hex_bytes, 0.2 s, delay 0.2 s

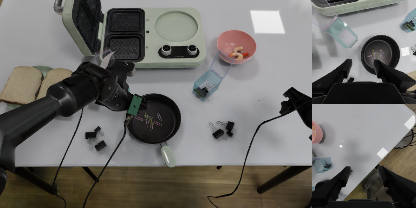R 347 536 233, 7 97 22, 63 13 -76, 70. L -86 594 309, 13 96 24, 96 -6 -27, 56. Camera 680, 0 88 47, 100 0 0

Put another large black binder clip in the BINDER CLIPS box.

8008008008008008002C876371980C83679C73552A
